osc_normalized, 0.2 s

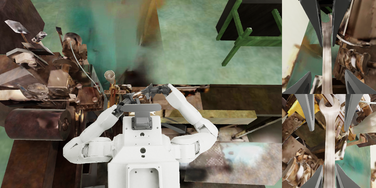R 488 -6 214, 13 85 -51, 64 32 70, 19. L 449 54 222, 73 -54 -43, -64 -29 -71, 48. Camera -135 2 1397, 46 0 -89, 0 -100 0

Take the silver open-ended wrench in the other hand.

[0.000, 0.000, 0.000, 0.000, 0.000, 0.000, 1.00, 0.044, -0.035, -0.020, -0.007, -0.002, 0.007, -0.10]
